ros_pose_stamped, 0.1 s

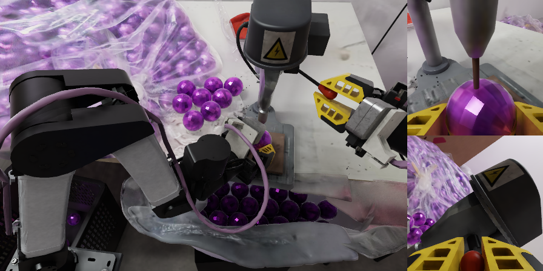R 232 -122 268, 50 86 11, 39 -34 85, 15. L 288 -45 60, 77 -61 -22, -62 -78 0, 51. Camera -77 1 550, 60 12 -79, 12 -99 -5
right_pose: {position: {x: 0.2325, y: -0.1217, z: 0.2677}, orientation: {x: -0.338, y: -0.575, z: -0.745, w: 0.004}}
right_gripper: {position: 0.0147}
left_pose: {position: {x: 0.2876, y: -0.0452, z: 0.0598}, orientation: {x: 0.738, y: -0.255, z: 0.590, w: 0.206}}
left_gripper: {position: 0.0506}

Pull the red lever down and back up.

right_pose: {position: {x: 0.2396, y: -0.1224, z: 0.2825}, orientation: {x: -0.395, y: -0.575, z: -0.715, w: 0.048}}
right_gripper: {position: 0.0113}
left_pose: {position: {x: 0.2875, y: -0.0451, z: 0.0600}, orientation: {x: 0.737, y: -0.255, z: 0.591, w: 0.206}}
left_gripper: {position: 0.0459}
